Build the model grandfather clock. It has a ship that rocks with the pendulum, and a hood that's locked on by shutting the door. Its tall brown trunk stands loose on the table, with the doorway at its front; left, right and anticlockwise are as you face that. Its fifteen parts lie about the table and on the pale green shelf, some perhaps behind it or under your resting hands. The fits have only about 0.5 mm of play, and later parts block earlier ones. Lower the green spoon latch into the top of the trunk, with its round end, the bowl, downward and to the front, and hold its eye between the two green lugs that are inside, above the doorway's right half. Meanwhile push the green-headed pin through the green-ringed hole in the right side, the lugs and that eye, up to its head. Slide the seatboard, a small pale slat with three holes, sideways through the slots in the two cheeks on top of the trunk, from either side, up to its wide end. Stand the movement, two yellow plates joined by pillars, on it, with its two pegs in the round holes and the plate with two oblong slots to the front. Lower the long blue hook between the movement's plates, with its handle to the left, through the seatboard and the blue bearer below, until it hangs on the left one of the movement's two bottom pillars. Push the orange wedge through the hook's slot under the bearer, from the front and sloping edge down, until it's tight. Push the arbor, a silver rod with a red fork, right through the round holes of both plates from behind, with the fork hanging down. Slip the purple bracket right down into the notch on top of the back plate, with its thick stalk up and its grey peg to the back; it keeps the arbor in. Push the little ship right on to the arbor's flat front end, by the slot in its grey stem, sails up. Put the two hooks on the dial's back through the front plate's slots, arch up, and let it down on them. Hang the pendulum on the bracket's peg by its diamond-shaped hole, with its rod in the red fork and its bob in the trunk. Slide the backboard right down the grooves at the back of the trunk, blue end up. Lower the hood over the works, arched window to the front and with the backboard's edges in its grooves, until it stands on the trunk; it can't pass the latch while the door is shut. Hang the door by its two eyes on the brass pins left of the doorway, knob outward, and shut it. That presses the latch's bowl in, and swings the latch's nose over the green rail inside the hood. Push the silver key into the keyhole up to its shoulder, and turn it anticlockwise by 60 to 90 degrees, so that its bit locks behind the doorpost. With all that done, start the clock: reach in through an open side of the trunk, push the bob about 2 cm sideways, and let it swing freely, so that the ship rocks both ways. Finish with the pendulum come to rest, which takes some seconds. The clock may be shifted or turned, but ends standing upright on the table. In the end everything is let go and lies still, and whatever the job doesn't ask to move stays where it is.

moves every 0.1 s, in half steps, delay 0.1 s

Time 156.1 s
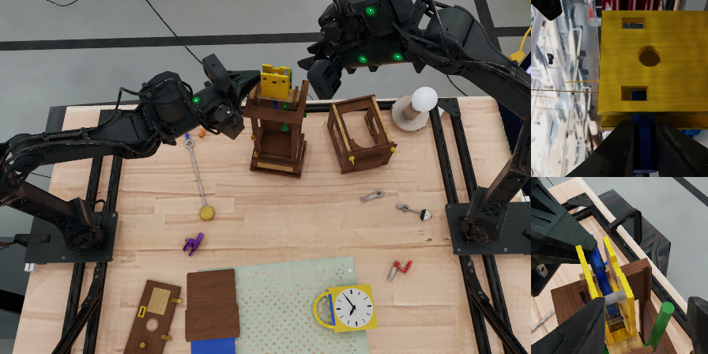C566 R509652375427558534547508588034 L487669380582495556502600507010

L499510502
L500514500
L500512500
L500508500
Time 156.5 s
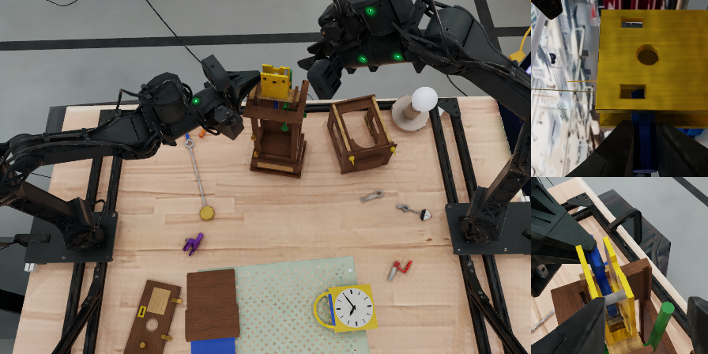C566 R509652375427558534547508588034 L487670380582494556502600508010

L502508501
L502508501
L500506500
hold
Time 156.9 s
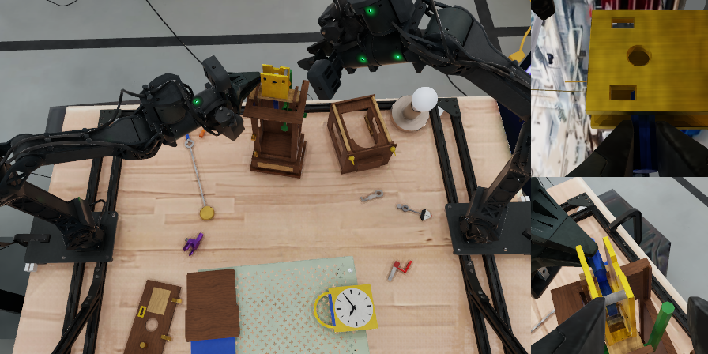C566 R509652375427558534547508588034 L487671380582495556501600507010

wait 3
L500506500
L500512500
L500514500
L502512501
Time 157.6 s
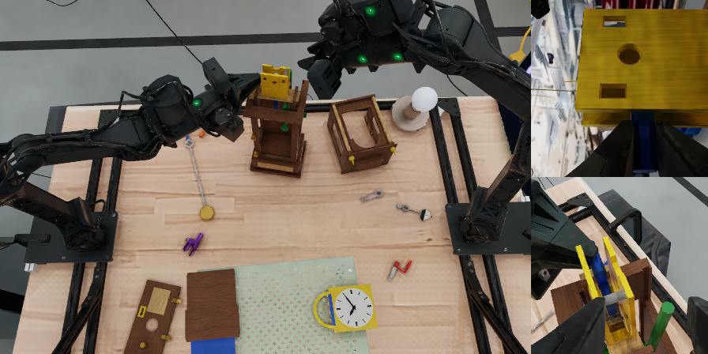C566 R509652375427558534547508588034 L487672380582495556502600507010

L500510500
L500510500
L500508500
L502510501
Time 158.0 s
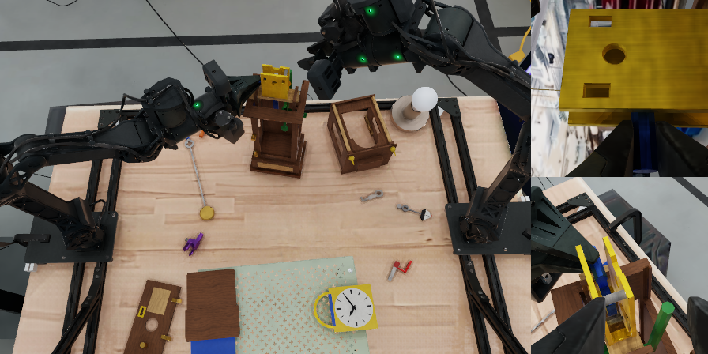C566 R509652375427558534547508588034 L487673380582494556502600507010

L502508501
L500506500
hold
hold
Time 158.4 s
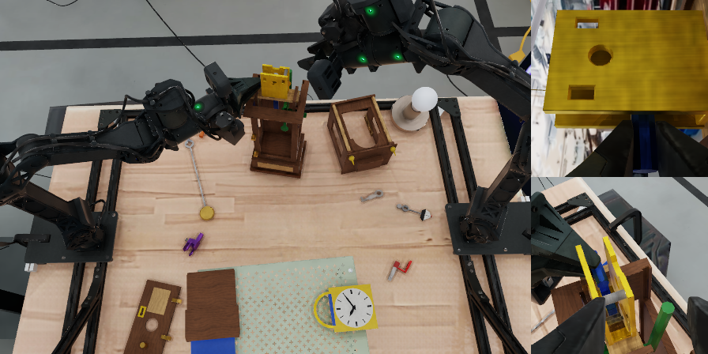C566 R509652375427558534547508588034 L487675380582495556501600507010

hold
L500500500500500500517
L500500500500500500517
L502500501500500500514
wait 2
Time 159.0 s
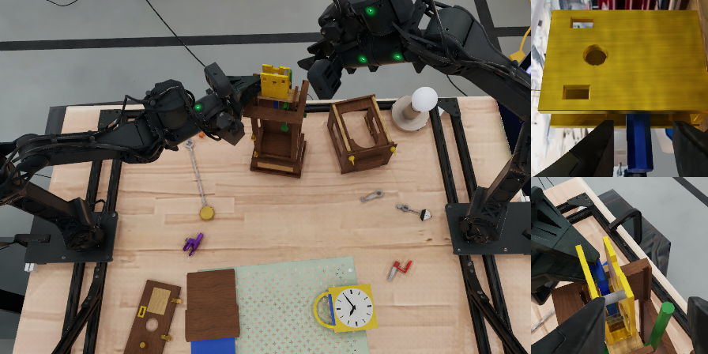C566 R509652375427558534547508588034 L487675380582496556501600507025

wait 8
L481500488
L464498477
L447508470496498500500
L438514466493494497500
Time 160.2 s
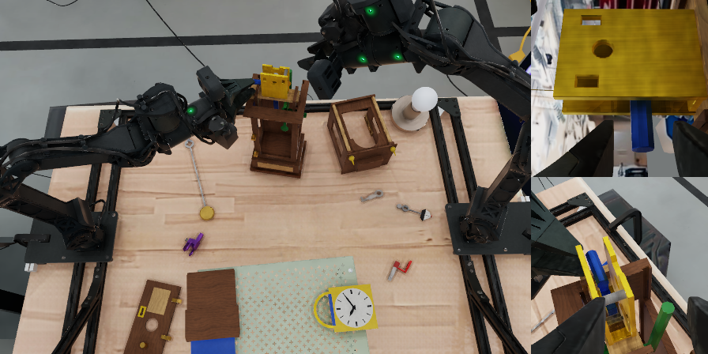C566 R509652375427558534547508588034 L481675376582495557501600507025

L450514475493494497500
L466528493486488492509
L474542507477482487509
L478552513472478484506
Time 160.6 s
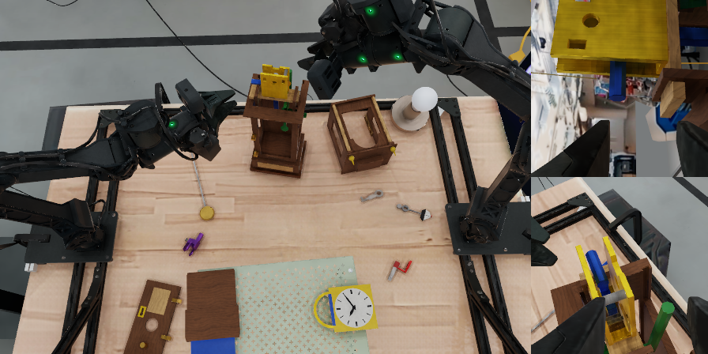C566 R509652375427558534547508588034 L473681373577497564506600497033

L480550513473478482500
L480550513473478482500
L480552513472480484500
L481552516470480484500
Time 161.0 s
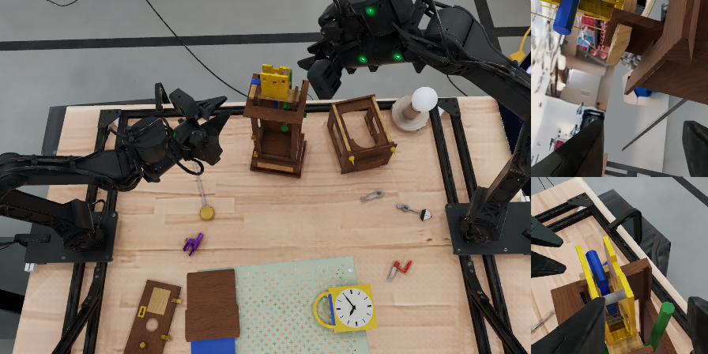C566 R509652375427558534547508588034 L469689374567501574518597483034

L481552514470480484500
L480550513473478482500
L478552513472478484500
L478552513473478482500
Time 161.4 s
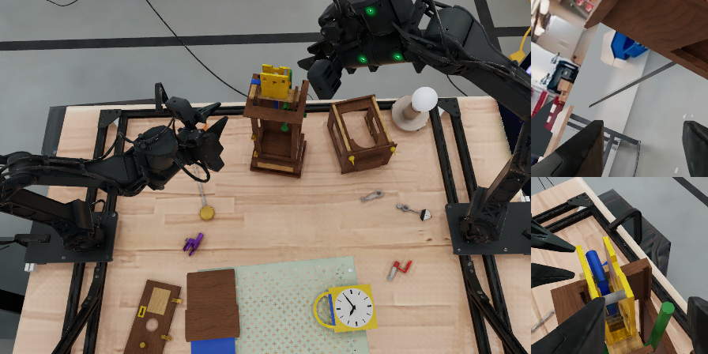C566 R509652375427558534547508588034 L465701376555510583535588467034

L478550513473478482500
L478550513474476483500
L478550513474476483500
L478552513473478482500
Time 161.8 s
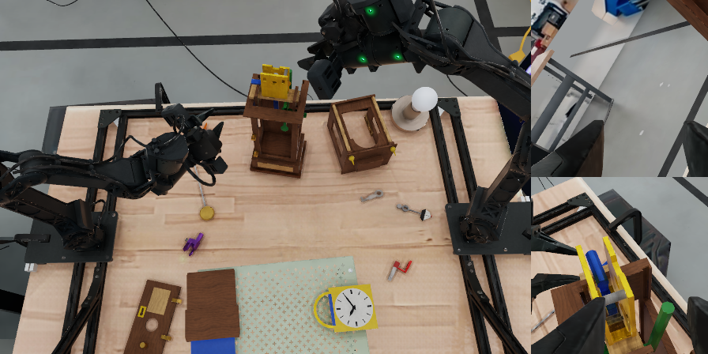C566 R509652375427558534547508588034 L461711378542519589551576459034

L480554513473478482500
L480552513473478481500
L480550513475478481500
L478550513474478483500
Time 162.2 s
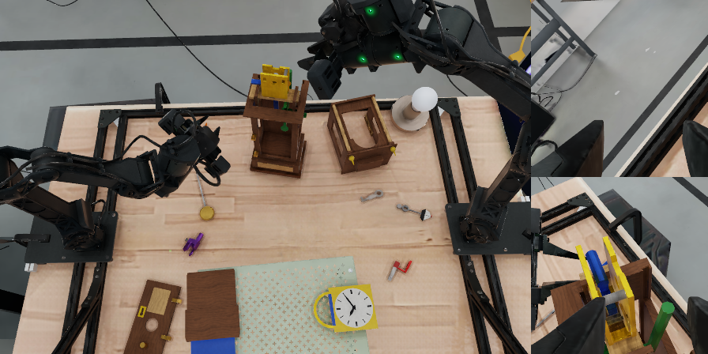C566 R509652375427558534547508588034 L457721379532531590566560456034

L478550513473478482500
L478550513473476482500
L478552513473476482500
L478550511474476483500
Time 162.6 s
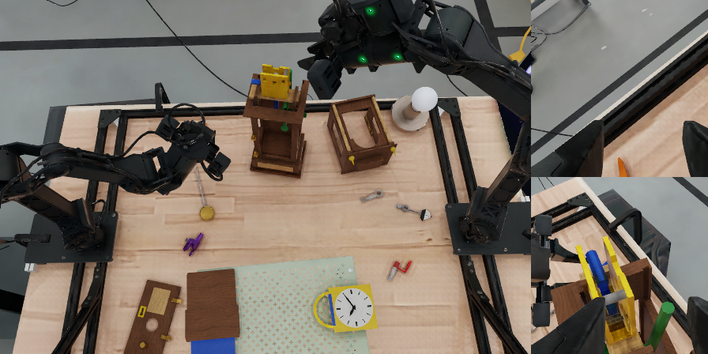C566 R509652375427558534547508588034 L453731381521544587580544459034

L477548510474476483500
L477548510474478483500
L478548511475478481500
L486532507485486490500
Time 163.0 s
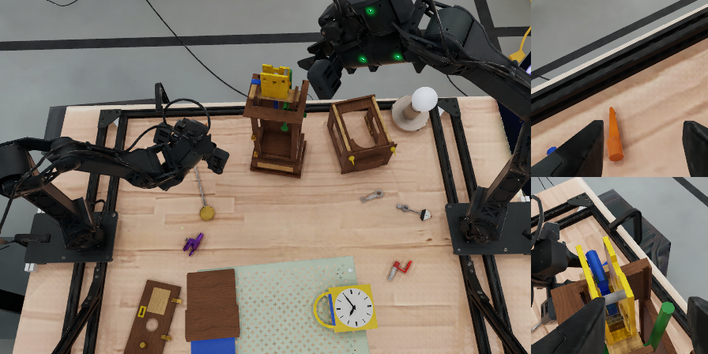C566 R509652375427558534547508588034 L450740383513557581590527467034

L489526506487486490500
L487528506484486491500
L487530506483486489500
L492518503490492494500
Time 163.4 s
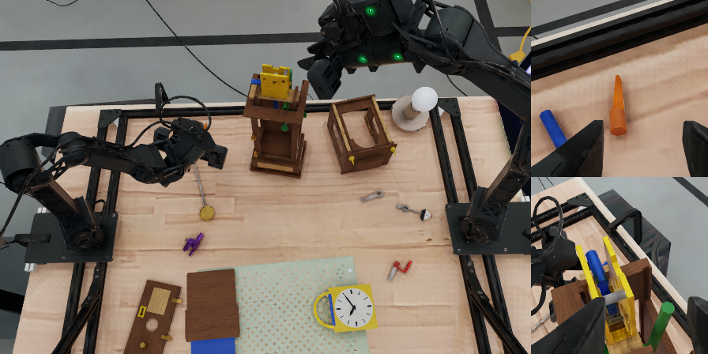C566 R509652375427558534547508588034 L448745383509564576595517474034

L493516501493494495500
L493516501491494494500
L493516501491492494500
L493514501493494497500
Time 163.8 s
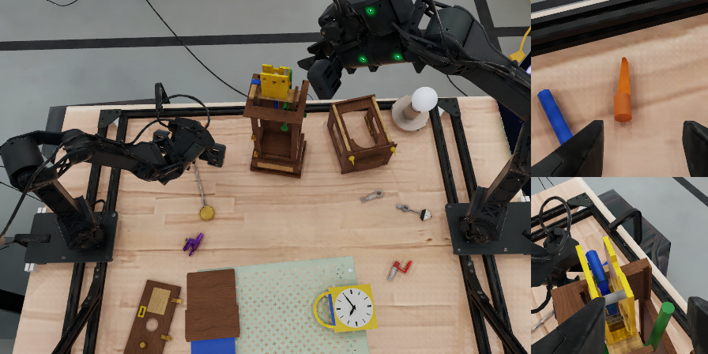C566 R509652375427558534547508588034 L446747384508568573597513477034

L495510502494496498500
L496510500495496496500
L497508501495494496500
L496510500493494495500
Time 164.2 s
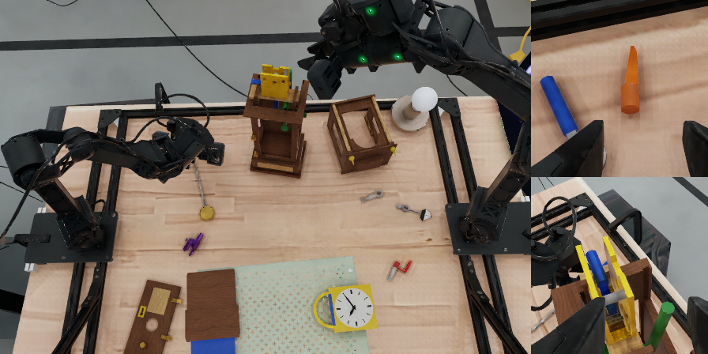C566 R509652375427558534547508588034 L446749384507570571597510480034

L497506501494496498500
L497504501
hold
hold
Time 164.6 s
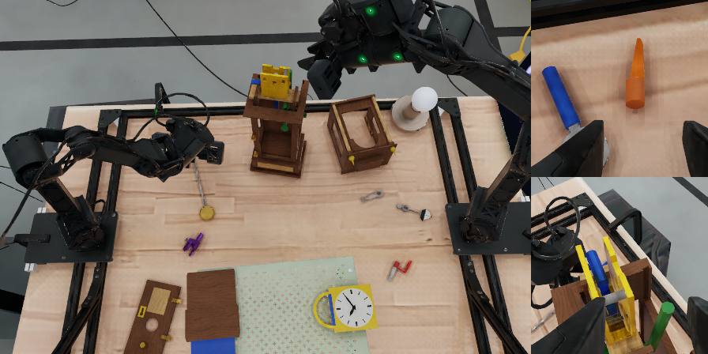C566 R509652375427558534547508588034 L445750384507572569598509482034

hold
L502514512502502501494
L504524523502502501494
L503520519502502501493
L502516516
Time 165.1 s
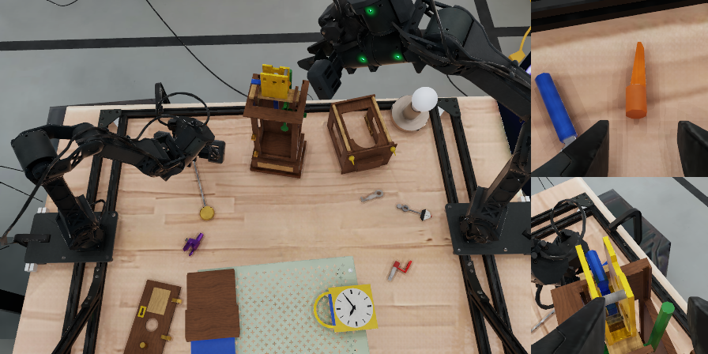C566 R509652375427558534547508588034 L446753387507571570598509481028

L503516514
L502514516
L503508510
L501506507
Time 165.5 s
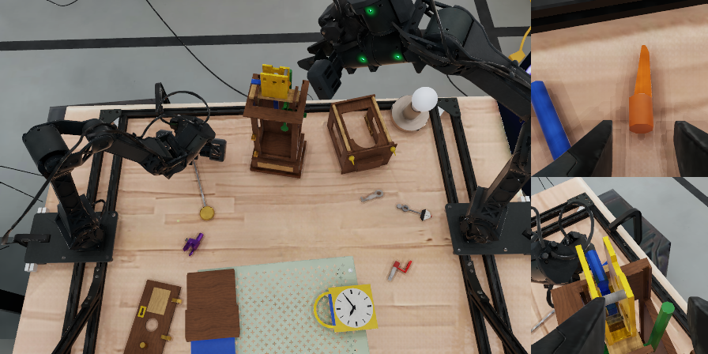C566 R509652375427558534547508588034 L446756390507571570598509481026

L501506507
L501506509
L501506507
L503506508
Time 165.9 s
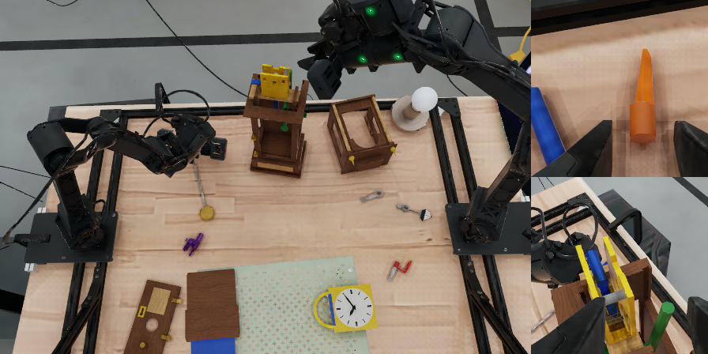C566 R509652375427558534547508588034 L446757391507571570598509481026

L501506507
L501504507
L503502503501502498494
L502502501501502498494
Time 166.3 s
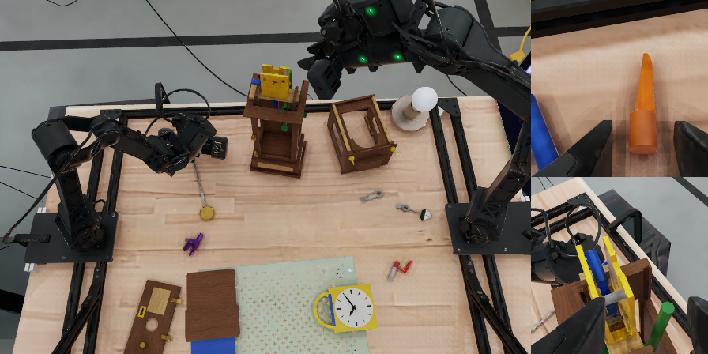C566 R509652375427558534547508588034 L447758392508571570598509481024

L498502499500500500488
L499502497499500502489
L499502497499500502491
L500500500500500500493
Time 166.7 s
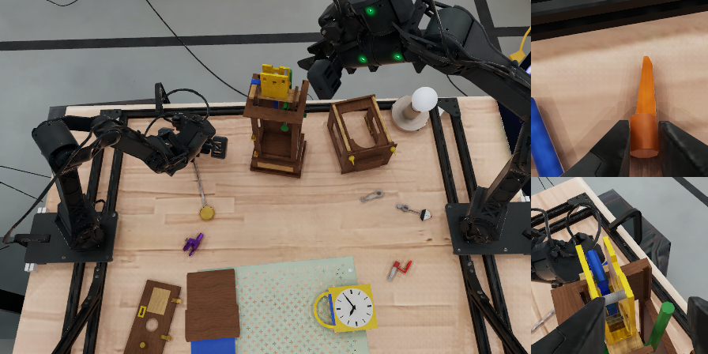C566 R509652375427558534547508588034 L447758392508570571598509481012

L500500500500500500494
L500502500500500500494
L500500500500500500495
L499502497500500500504
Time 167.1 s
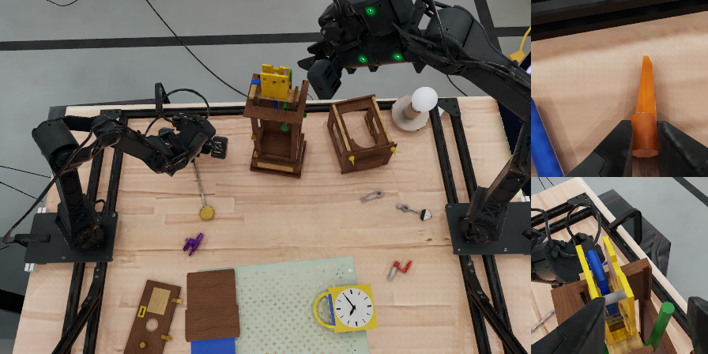C566 R509652375427558534547508588034 L447758392508570571598509481010

hold
hold
hold
hold
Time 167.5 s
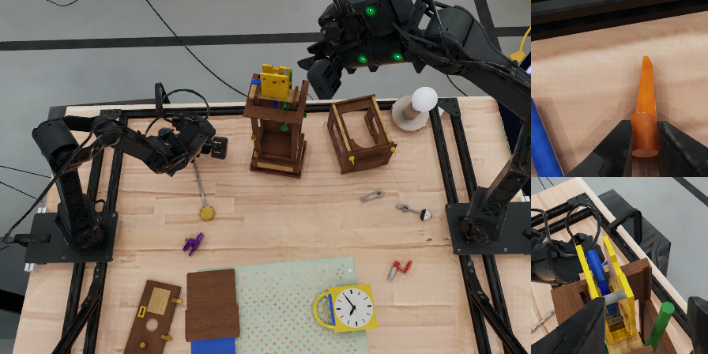C566 R509652375427558534547508588034 L447758392508570571598509481010

hold
R499514491515500491500 L500478500
R497530480527498481500 L500458500
R496538477531496476500 L515438491500500489500
R499536480528496479500 L525432480501502481500
R499526487521498485500 L522448483500502483500
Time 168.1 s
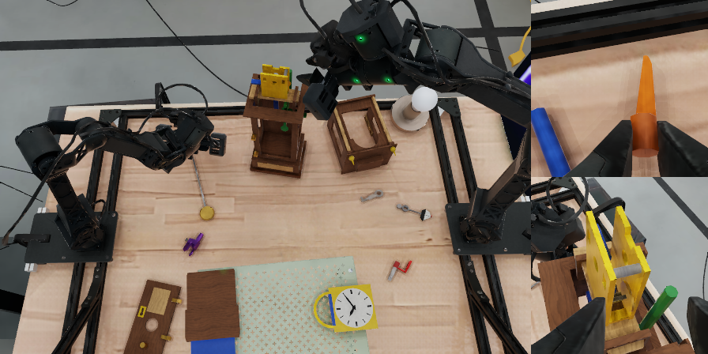C566 R509658371433561543544485589034 L449748390512571570598503480010

R499526487522500483500 L528458474499502476500
R499532482528498479500 L537458461498502467500
R499524487521498485500 L530472469498500473500
R499524487521498485500 L528472468498500473500
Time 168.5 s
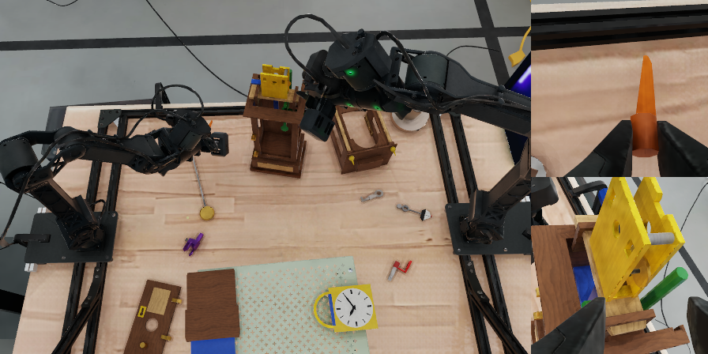C566 R508664367440560552538465585034 L455741383524569568597486479011

R499528482525498482500 L534466460498500469500
R500524485519498486500 L528472468499500476500
R499524487521498485500 L528476468498498473500
R501526481526498483500 L534472458496496466500
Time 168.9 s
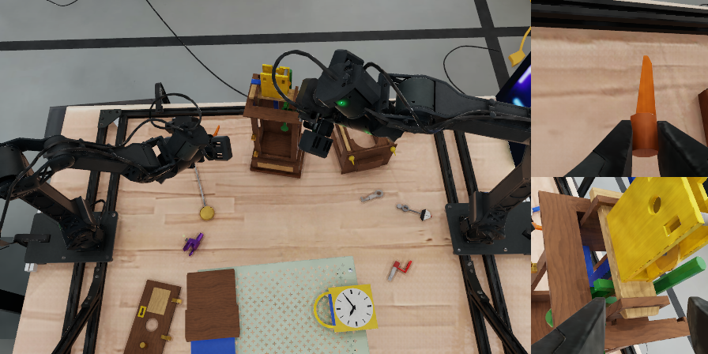C566 R508668364444558559533451580034 L460736377535565568594471479011

R499536476533496477500 L542466444497496460500
R498536478533496477500 L542464444497494460500
R501520487519498484500 L524480467499496476500
R501518487519498486500 L524474469498498478500
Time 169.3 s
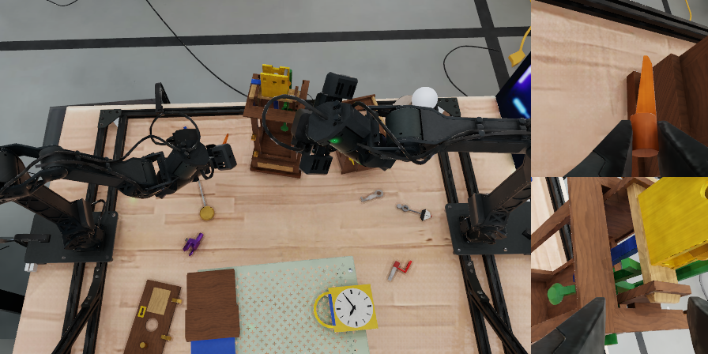C566 R508674359450553569521430568034 L468730367548557567584448484011

R500524485521498485500 L529466460500500474500
R498526484521498485500 L529466460500500474500
R500522485519498486500 L528464462500500474500
R500524485521498485500 L529458456500500474500
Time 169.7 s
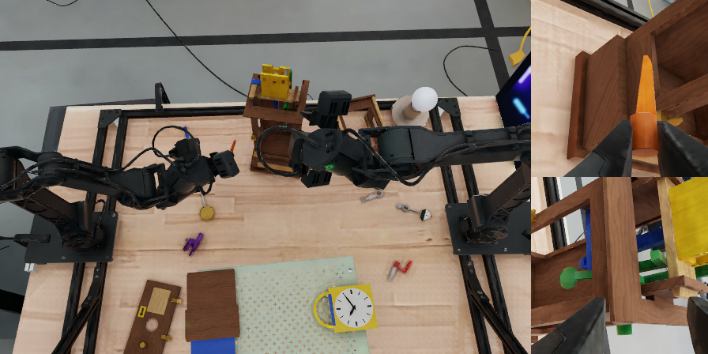C566 R508678356453548574514421560034 L473725360555550567576438484011

R500524483521498485500 L532454453499502471500
R500526483525498482500 L534452458498502469500
R500530478527498481500 L538448459497500464500
R500522483521498485500 L526462472497500475500
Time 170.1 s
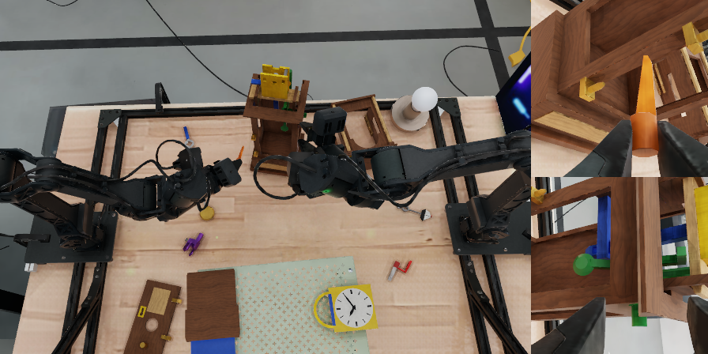C566 R508683352457540581501410544034 L480715350566537566560422484011

R500524483521498485500 L527464481493500474500
R499528480527496481500 L535462484492498467500
R502538475534496475500 L542458487491498459500
R504536474534498475500 L541462495491496459500
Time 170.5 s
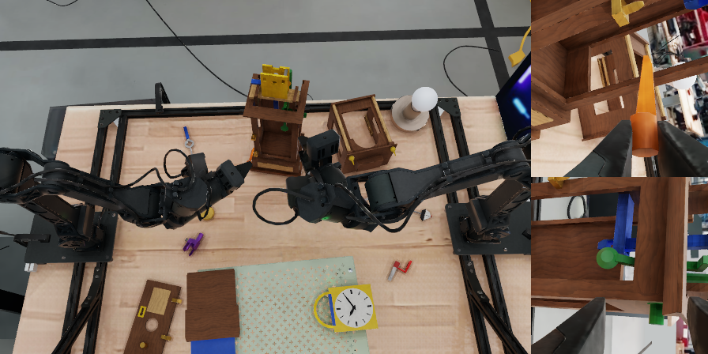C566 R508689347458530586488405527034 L487708347572526564543410488011

R504522484519500484500 L539466505490496461500
R502510496507500494500 L538468507488496461500
L533472520489498463500
L528476526491498468500
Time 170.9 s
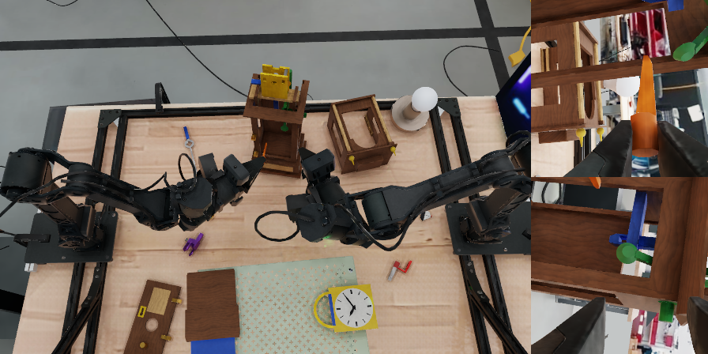C566 R508692346460525588482403519034 L494702349575512565519402496011

L521482528495498476500
L514488523497500486500
L507492520
L503494519
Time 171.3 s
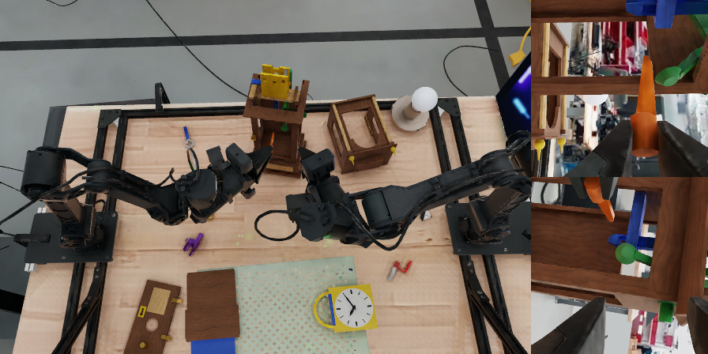C566 R508692346460525588481403518034 L497700353575506565509400499011

L504494517
L504494512
L502494512
L502494512
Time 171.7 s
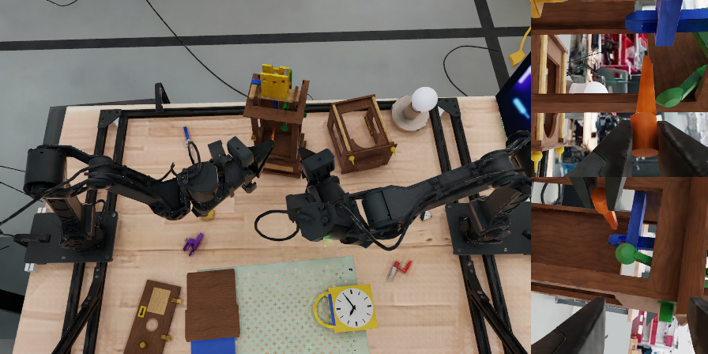C566 R508692346460525588481403518034 L497700357576506565509400499011

L503494510
L503494510
L501494507
L501494503
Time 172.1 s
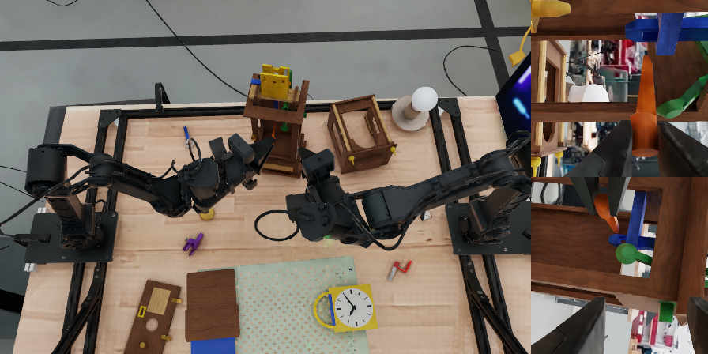C566 R508692346460525588481403518034 L497700359575507565509400499011

L502494501
L502494501
L499494502
L500498500
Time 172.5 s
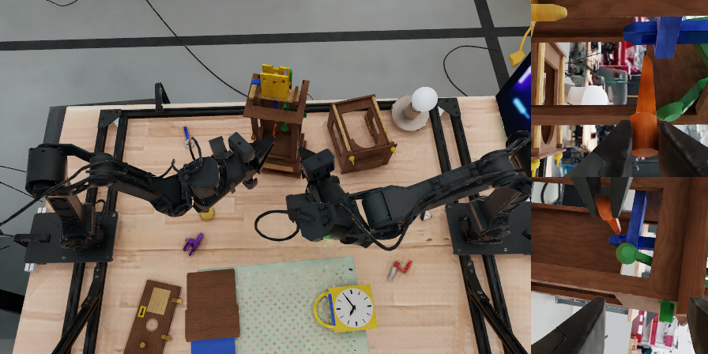C566 R508692346460525588481403518034 L498700359576506565509400499011

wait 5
L500498500501500498500
L501500503502500496500
L501500507
L502502512
L504500517
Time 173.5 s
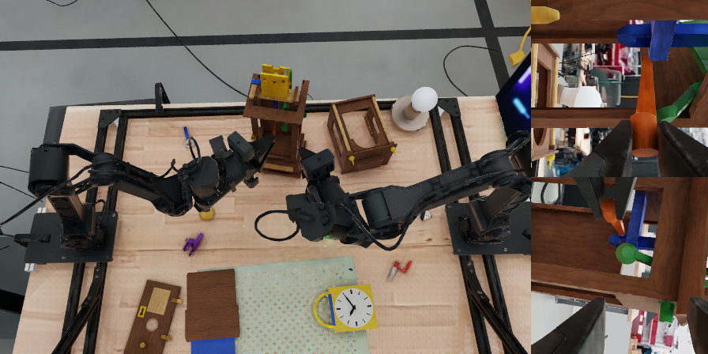C566 R508692346460525588481403518034 L498699360576504565507400499011

L504500521
L504498528
L505498526
L504498521
